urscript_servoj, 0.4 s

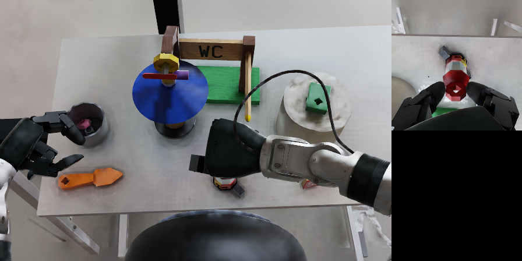R joints -57 -49 74 -5 -51 -12 -4, 279 -20 86, 25 1 -97, -6 100 0, 29, tips -14 67 131, -15 105 129, -50 44 61. L joints -6 42 10 10 -5 4 -34, 291 218 119, 2 -96 -27, 100 2 0, 19, tips 26 72 120, 29 98 125, 53 42 46. Camera -8 5 766, 46 3 -89, 1 -100 -3
servoj([-1.0007, -0.8562, 1.2936, -0.0955, -0.8836, -0.2035, -0.0686]) # right
rq_move(177) # right
set_thumb([-0.014, 0.067, 0.131]) # right
set_index([-0.015, 0.105, 0.129]) # right
set_middle([-0.050, 0.044, 0.061]) # right
servoj([-0.1058, 0.7291, 0.1832, 0.1756, -0.0844, 0.0656, -0.5865]) # left
rq_move(203) # left
set_thumb([0.026, 0.072, 0.120]) # left
set_index([0.029, 0.098, 0.125]) # left
set_middle([0.053, 0.042, 0.046]) # left

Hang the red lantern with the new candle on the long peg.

servoj([-1.0031, -0.8544, 1.2930, -0.0901, -0.8805, -0.2107, -0.0641]) # right
rq_move(152) # right
set_thumb([-0.014, 0.066, 0.132]) # right
rq_move(187) # left
set_thumb([0.025, 0.073, 0.120]) # left
